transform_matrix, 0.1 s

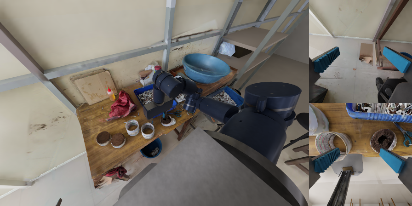R 383 -278 117, -1 0 -100, -13 -99 0, 82. L 414 424 -108, 72 -1 -69, 0 -100 1, 92. Base. Head -38 50. Camera 139 -50 656, 51 -41 -76, -62 -78 1
right matrix: 0.991 -0.133 -0.013 0.383 -0.133 -0.991 0.001 -0.278 -0.013 0.001 -1.000 0.117; gripper: 0.082
left matrix: 0.693 0.000 0.721 0.414 0.008 -1.000 -0.009 0.424 0.721 0.012 -0.693 -0.108; gripper: 0.092
base: 0.000 0.000 0.000
head: -0.663 0.871

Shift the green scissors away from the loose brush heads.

right matrix: 0.991 -0.133 -0.013 0.384 -0.133 -0.991 0.001 -0.316 -0.013 0.001 -1.000 0.142
left matrix: 0.693 0.000 0.721 0.414 0.008 -1.000 -0.008 0.424 0.721 0.011 -0.693 -0.108
head: -0.662 0.870
